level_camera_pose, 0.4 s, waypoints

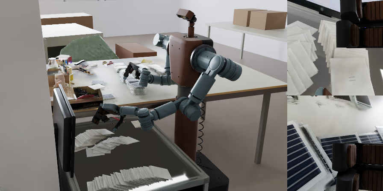R -116 682 2260, -53 83 -17, -16 -29 -94, 145, tips -79 -43 124, -125 -204 91, -100 -217 86, -14 -81 62, 5 -92 52. L -215 785 1630, -26 83 -49, -93 -9 35, 113, tips -78 58 117, -104 185 107, -78 195 104, -12 83 61, 8 92 53. Camera 838, 0 34 94, 100 0 0
R471670815447583483484471406145t500500500i500500500m500500500r500500500l500500500 L446696658474583451407491535113t500500500i500500500m500500500r500500500l500500500

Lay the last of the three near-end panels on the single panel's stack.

R471670815447583483484471406144 L444698655473583451407491535116
